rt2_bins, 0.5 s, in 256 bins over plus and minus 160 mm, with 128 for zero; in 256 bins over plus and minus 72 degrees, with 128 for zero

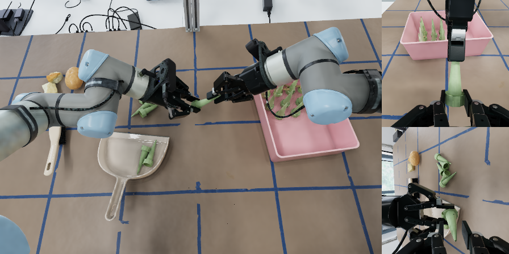R 541 -60 198, 3 77 -64, 0 -64 -77, 32. L 541 -5 157, 1 -75 -66, -100 -1 0, 31. Camera 177 -14 797, 42 3 -91, -2 -100 -5

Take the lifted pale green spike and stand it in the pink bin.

0 128 127 129 128 128 128 255 128 128 128 128 128 128 241
